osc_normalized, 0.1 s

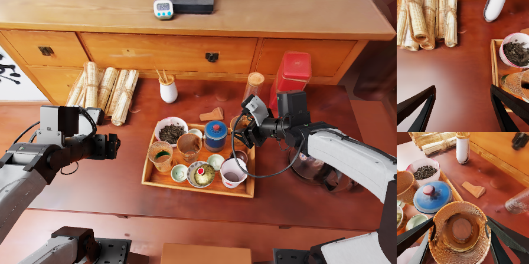R 375 -114 129, 46 63 -62, 81 -58 1, 78. L 279 302 156, 60 -2 -80, -3 -100 0, 88. Camera -17 -1 709, 53 4 -85, 5 -100 -1

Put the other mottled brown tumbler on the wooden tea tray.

[0.004, 0.002, -0.013, 0.005, -0.010, 0.000, -0.47, 0.000, 0.000, 0.000, 0.000, 0.000, 0.000, -0.80]
